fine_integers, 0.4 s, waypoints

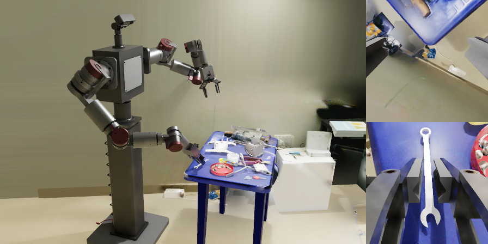R 447 -42 25, 21 65 -73, 95 -30 0, 13. L 369 462 265, 28 0 -96, -64 -75 -19, 82. Camera 940 -1676 883, -32 88 -34, 94 34 0
44678,-4191,2547,-20808,-15238,-8235,1300,36889,46161,26487,-28190,10697,-4072,8187

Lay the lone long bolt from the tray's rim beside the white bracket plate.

44583,-4136,2406,-20846,-15153,-8272,2794,36889,46161,26487,-28190,10697,-4072,8187
